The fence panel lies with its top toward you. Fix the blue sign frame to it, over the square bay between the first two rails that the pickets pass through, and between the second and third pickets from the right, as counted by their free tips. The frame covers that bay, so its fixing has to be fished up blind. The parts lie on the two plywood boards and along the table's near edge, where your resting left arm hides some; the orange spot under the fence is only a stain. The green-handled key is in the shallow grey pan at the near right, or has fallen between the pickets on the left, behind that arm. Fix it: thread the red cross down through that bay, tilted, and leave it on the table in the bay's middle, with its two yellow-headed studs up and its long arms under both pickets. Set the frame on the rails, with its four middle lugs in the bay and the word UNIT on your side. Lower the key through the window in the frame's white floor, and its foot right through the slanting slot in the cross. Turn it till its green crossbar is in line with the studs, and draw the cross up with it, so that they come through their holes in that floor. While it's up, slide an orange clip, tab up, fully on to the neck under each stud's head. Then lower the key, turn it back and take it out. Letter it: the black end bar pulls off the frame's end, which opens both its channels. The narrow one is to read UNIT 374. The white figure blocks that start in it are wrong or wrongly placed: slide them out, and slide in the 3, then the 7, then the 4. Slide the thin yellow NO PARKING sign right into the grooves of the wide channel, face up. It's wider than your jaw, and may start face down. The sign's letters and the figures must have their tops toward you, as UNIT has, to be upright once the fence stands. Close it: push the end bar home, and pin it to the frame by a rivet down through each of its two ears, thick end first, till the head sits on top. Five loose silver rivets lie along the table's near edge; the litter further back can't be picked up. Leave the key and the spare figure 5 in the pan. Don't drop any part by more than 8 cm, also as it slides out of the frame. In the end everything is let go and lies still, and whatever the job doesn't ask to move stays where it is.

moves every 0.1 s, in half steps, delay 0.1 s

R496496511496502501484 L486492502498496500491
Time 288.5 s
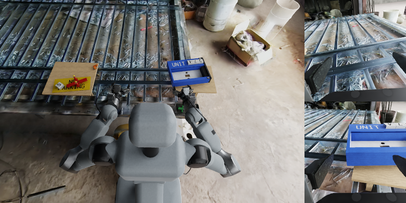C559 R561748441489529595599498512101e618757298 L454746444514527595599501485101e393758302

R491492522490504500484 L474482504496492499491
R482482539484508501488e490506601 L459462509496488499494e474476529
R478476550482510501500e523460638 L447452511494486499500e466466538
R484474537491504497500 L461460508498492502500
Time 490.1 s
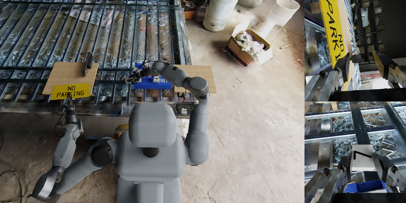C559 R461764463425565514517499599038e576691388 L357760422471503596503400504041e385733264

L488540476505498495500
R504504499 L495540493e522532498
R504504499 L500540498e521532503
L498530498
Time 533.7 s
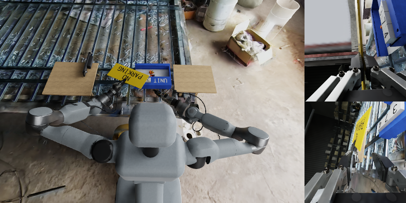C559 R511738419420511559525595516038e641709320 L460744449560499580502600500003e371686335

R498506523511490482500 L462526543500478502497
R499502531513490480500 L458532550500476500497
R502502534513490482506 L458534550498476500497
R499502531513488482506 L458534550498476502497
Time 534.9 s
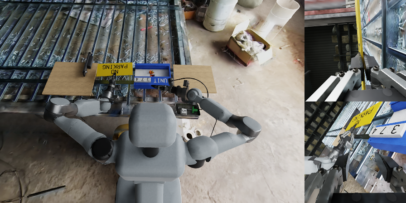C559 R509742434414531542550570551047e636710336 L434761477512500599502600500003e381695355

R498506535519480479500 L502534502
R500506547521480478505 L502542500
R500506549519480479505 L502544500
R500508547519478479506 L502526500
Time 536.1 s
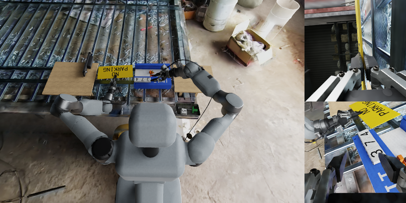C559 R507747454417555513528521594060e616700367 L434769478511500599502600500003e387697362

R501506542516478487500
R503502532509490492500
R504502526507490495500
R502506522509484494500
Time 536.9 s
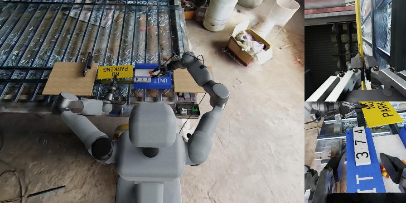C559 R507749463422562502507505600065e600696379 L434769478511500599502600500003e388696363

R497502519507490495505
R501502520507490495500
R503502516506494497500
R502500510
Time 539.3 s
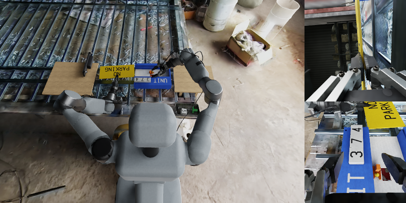C559 R507749466424565499499500600070e592693383 L438769478511500599501600500003e391694367

L503502491
L503500491
L501500492
L501502496
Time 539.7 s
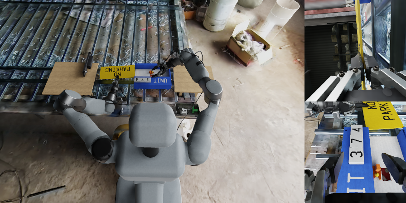C559 R507749466424565499499500600070e592693383 L439769477511500599501600500003e391694367

L504502497
L506502499
L510502498
L510502498498502500497
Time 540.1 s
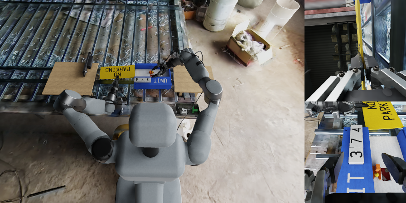C559 R507749466424565499499500600070e592693383 L439769477511500599501600500003e391694367

L510502498
L509500505500504500497
L508502509500508500497e510492509
L504502510500508500497e510492509
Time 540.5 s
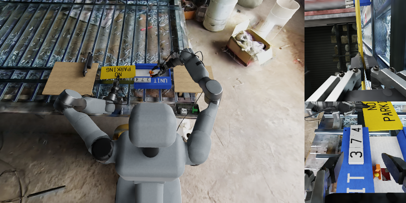C559 R507749466424565499499500600070e592693383 L440769477513500599502600500003e392693367

L502500510500506502497
L505500507
L507498507500504500497
L509500505
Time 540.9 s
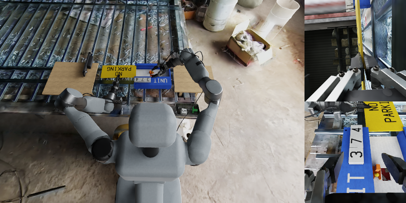C559 R507749466424565499499500600070e592693383 L442769479517500598502600499003e393692369

L507500505
L507500503
hold
hold
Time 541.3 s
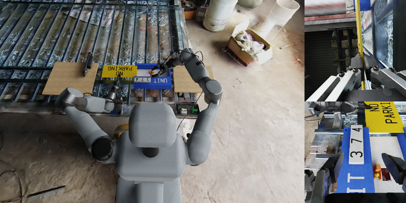C559 R507749466424565499499500600070e592693383 L442769480518500598502600500003e394692369

hold
L520500501
L542500499
L557500499500504500497
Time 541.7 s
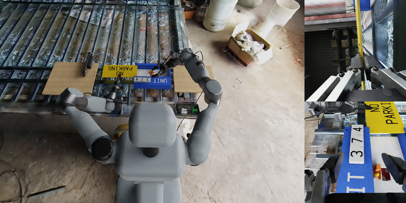C559 R507749466424565499499500600070e592693383 L446769480517500599501600500003e395693370

L559500498
L548500498
L544500497
L534502496
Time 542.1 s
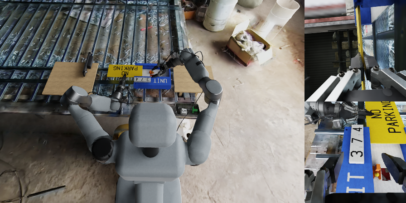C559 R507749466424565500499500600070e592693383 L455769480519500598501600500003e399694373

L520502497
L518502497
L518502497e516494512
L522500496e518494513
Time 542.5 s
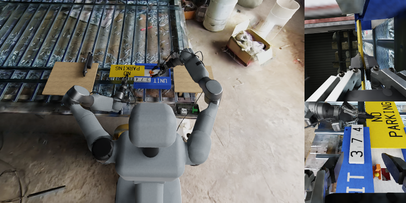C559 R507749466424565500499500600070e592693383 L459769480518500598501600500003e401694375

L518500497
L516500497
L516500497
L516502497
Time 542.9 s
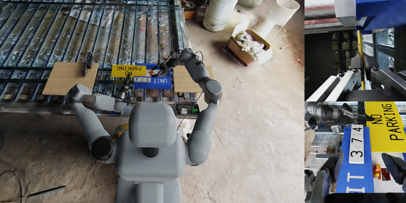C559 R507749466424565500499500600070e592693383 L462769480519500598501600500003e403694377

L508502499500500498521
L504502497500500498521e509494505
L500502498500500500517e507492505
L500504498498502502505
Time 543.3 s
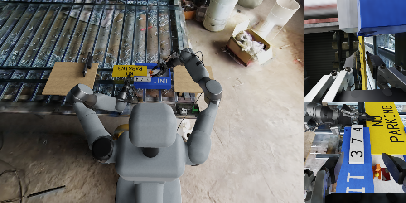C559 R507749466424565500499500600070e592693383 L463768480519500598502600500020e405694378

L498504498
hold
L499504496
L499504496
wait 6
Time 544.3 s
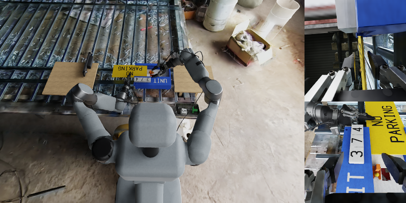C559 R507749466424565500499500600070e594693381 L463769480519500598501600499023e404693377

R502504489500504498500 L498500490
R505508481500510498500 L497500480
R510514462498516498500 L492500467
R510518448496522499500 L491500457
R505520434496524499494 L479490449492502501500
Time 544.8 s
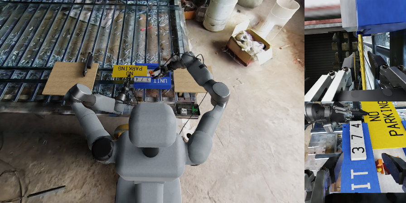C559 R509752464425566508511500599070e603693377 L462768475519500598501600500023e402691376

R502520429496524499494 L470476444485504505500
R499518435496518499500 L470468454487504504500e472424466
R503520433496520499500 L464474476481506507493e480410463
R509524430496530499500 L446480495471508511493
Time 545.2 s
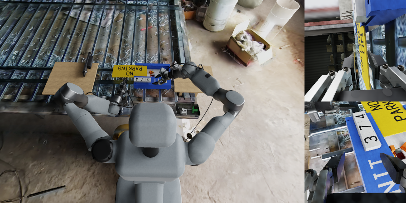C559 R511756454429567521530502595065e618695365 L457765466522511597498599489022e396680369

R504520440496518499500 L452474504483504507494
R499518435496516499494 L452478516483506507495
R510520438498530498494 L445496521471510509500
R507520442496518499500e528488461 L446480527485504509500
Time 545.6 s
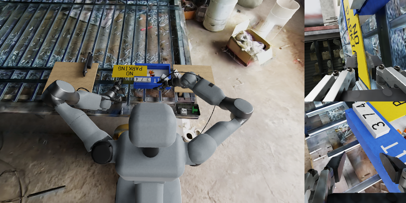C559 R514760444436569534549503587062e627697355 L448765465528531591492595470015e393665361

R496518440496516499500e520482472 L446482531486504511500
R512520451497528496500 L442502532473508510500
R505522444495518497500 L445484537483504509500
R502522449493516497494 L446488541485504509495
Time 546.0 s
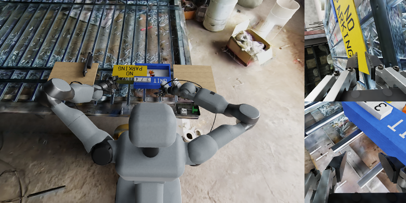C559 R516764434443570543564505577059e632696347 L438764470530547583484588455013e394656357

R505520457493524497494e506490489 L444504544477508510495
R503520457493520497495e503484495 L445494548483504509500
R502518461495516497495 L452502553487502508500
R503518469493520497500 L458518556485504507500
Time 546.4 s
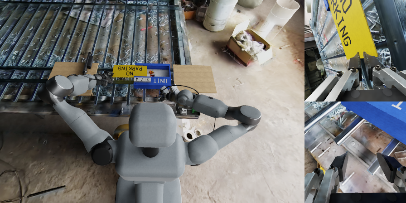C559 R518768427452573548575506565053e633696346 L428765477530561574477580444007e398654359

R500522465491520497500 L458516564487504506500
R496526466489522496500 L468522564489504506493
R498530464487528494500e476496538 L482530562491502506493
R495530470487528492493e467496548 L507524539
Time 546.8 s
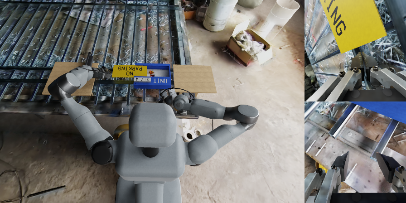C559 R519774421466579551588508546051e630697351 L422771489530570565472571436000e403660368

R494530475485526492493 L525516516
R491530485483526493492 L537508504
R493532493483526493495 L545504501
R492530503483526493494 L559500502
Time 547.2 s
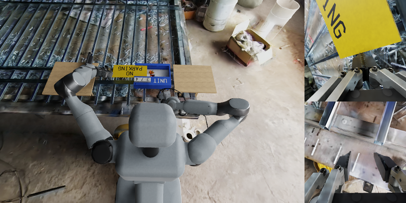C559 R519780417480586546595507529042e623697360 L426773491529571565472571435000e407663372

R492532503481528493500 L574496504
R493530507481528493494 L584496502
R493530507481526493495 L583496500
R495518509489516496500 L557498501
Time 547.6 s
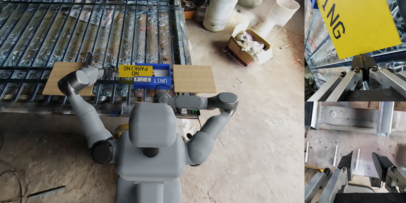C559 R518788417495594534600504506035e611699371 L440773491529570565472571435000e412661374

R497516507491514497495 L557498501
R498520502487518496500 L563498502
R494514503491510497500 L561496500
R497508507496506499500 L559496500
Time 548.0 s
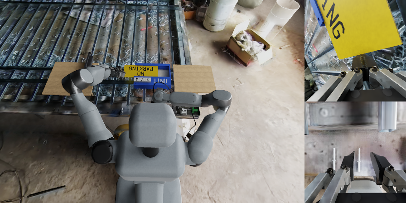C559 R517791417499596528600502497031e606700375 L450773491529571565472571435000e415660376

R500508502495508497500e486490511 L561498502e518502509
R498506500498506498500e486488511 L561498500e513502508
L551500500
L542502499
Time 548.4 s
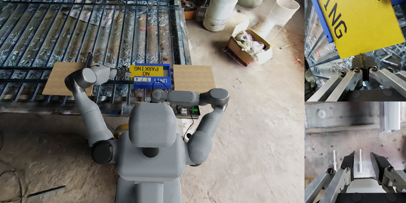C559 R517792418502596526600500493031e603699377 L460772492529570565472571436000e419659377

L548502498
L534502498
L526502500
L524502500
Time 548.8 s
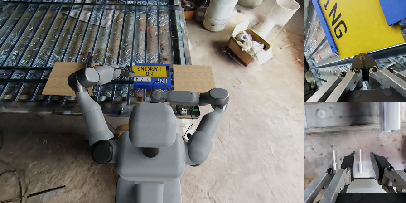C559 R517792418502596526600500493031e603699377 L466772492529570565472571436000e422659378

L526502498
L522502498
L514502500
L516502499
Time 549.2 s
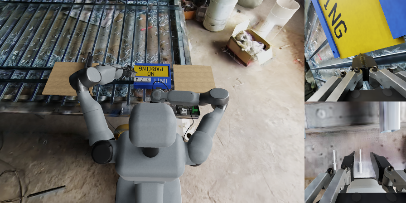C559 R517792418502596526600500493031e603699377 L469772492529570565472571436000e423659379

L518502499
L522502498
Re498490502 L516502499
Re498490502 L510502498
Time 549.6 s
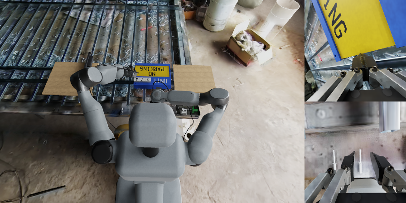C559 R517792418502597526600500493031e603699377 L472772492529570565472571436000e424659379

L508502499e494506501
L508502499e494506501
L508500499
L508500499
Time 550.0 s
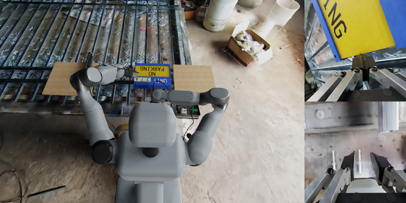C559 R517792418502596526600500493031e603698377 L472772492529570565472571436000e423660379

L508500499
L506500499
L506500499
L506500499
L506500499
L506500499
L506500499
L506500499
R498506500496498501488 L498494500
R498514498492498499488 L490488500
R498524500486496500492 L476476500500498498500
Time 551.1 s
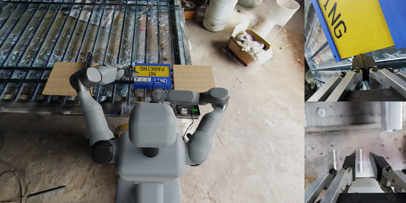C559 R516793417501597524600500494024e602698377 L472772491530570565472571436000e423659379

R496532499482494501500 L460468503
R500528502486498500500 L437474508499484492514
R500524502490500500500e494528501 L419482511495474485507
R500514502494502501500e498526498 L442494507496480490505
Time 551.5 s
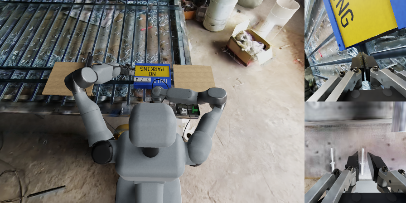C559 R516798417501599514600500497019e601700378 L465767492530570565480571433005e418658376

R500506502498502500481 L443490511498480488500
R502504500500500500481 L433488511497474482500
R502504500500500500490 L437494508498478488500
L443494509500480488506
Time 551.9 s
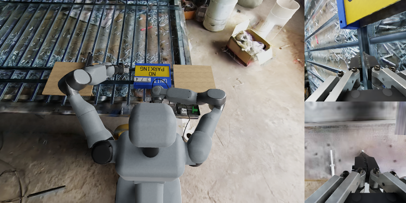C559 R516799417500599513600500496002e600703378 L453765493526568568499571429006e410659372

L433490511499474480506
L438498506498480488500
L440496508502480488500
Re502514498 L431492511503474479500
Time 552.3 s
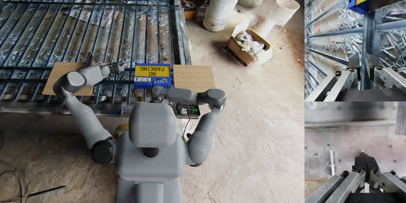C559 R516799417500599513600500496002e600703378 L445764495525565572515570431011e405661370

Re502514498 L438502504500480486500
R504502497 L442498506502480486506
R504502497 L431490511503474479506
R504502497 L440500504502482488500
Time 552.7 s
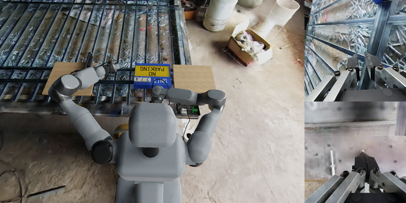C559 R515799417500599513600501496002e601704378 L435762497523561576535568435014e399664367

L442498506502480488500
L432494507501474480500
L442500504500482486500
L438498506500480488506
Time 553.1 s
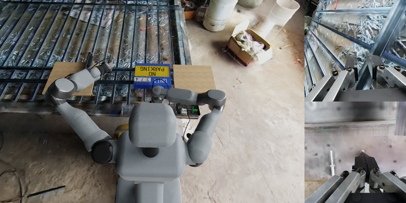C559 R516799417500599513600501496002e601704378 L424761498519557580552563442016e393668363

L431494509499474480506
L438496506500480486500
L438498506498480488500
L428496508497474482500
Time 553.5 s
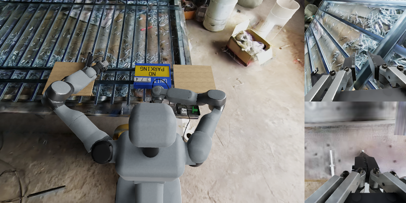C559 R516799417500599513600501496002e601705378 L414759499514555582566556451022e390670361

L438496504498480488500
L438498504498480486506
L430494507495474481506
L438498504496480488500
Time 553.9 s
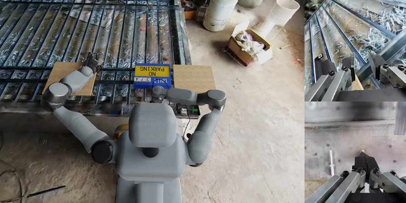C559 R516799417500599513600501496002e601705378 L403758501508556583580546461025e388672359

L442494506496480488500
L430498504493472481500
L416492508491470481506
L420494507489472482506
